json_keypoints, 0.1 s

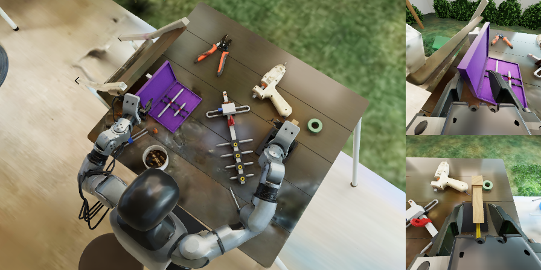R 466 -153 155, 75 3 -66, 4 -100 -1, 45. L 305 317 91, 90 23 -37, 27 -96 3, 44. Camera 51 -151 1237, 23 19 -96, 61 -79 -1
{"right": {"points": [375.9, -157.1, 234.0, 464.8, -120.7, 155.0, 467.1, -186.0, 154.6]}, "left": {"points": [197.0, 288.7, 135.2, 313.2, 286.3, 91.5, 296.3, 347.6, 89.5]}}

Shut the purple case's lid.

{"right": {"points": [378.7, -158.3, 230.9, 468.1, -124.0, 152.4, 470.3, -185.1, 152.0]}, "left": {"points": [195.5, 269.6, 138.5, 309.3, 264.0, 88.9, 294.2, 326.5, 88.9]}}
